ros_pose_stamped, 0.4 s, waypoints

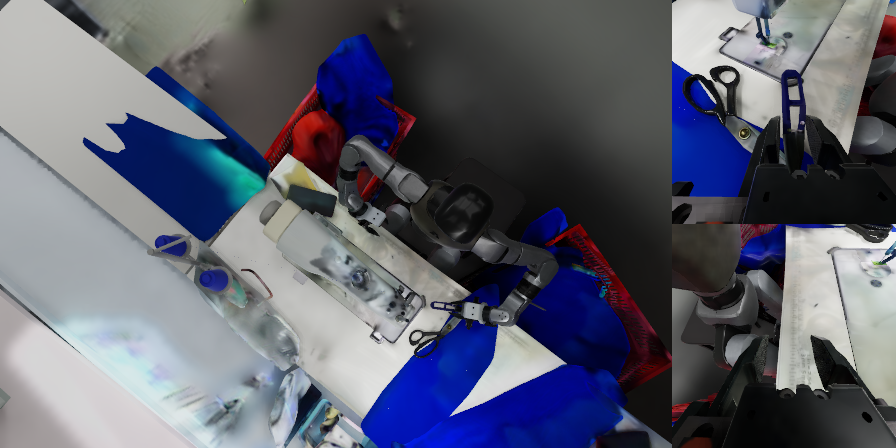R 91 -133 49, -4 80 -60, 100 4 -2, 46. L 161 207 50, 36 -67 -65, -88 -48 1, 25. Camera 373 -112 1451, -14 -11 -98, -62 79 0
right_pose: {position: {x: 0.0910, y: -0.1328, z: 0.0490}, orientation: {x: -0.623, y: -0.641, z: -0.307, w: 0.328}}
right_gripper: {position: 0.0459}
left_pose: {position: {x: 0.1610, y: 0.2068, z: 0.0504}, orientation: {x: 0.782, y: -0.462, z: 0.357, w: 0.218}}
left_gripper: {position: 0.0254}

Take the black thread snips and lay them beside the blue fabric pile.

right_pose: {position: {x: 0.0936, y: -0.2358, z: 0.0491}, orientation: {x: -0.629, y: -0.677, z: -0.293, w: 0.245}}
right_gripper: {position: 0.0608}
left_pose: {position: {x: 0.1670, y: 0.2924, z: 0.0543}, orientation: {x: 0.848, y: -0.323, z: 0.393, w: 0.150}}
left_gripper: {position: 0.0000}
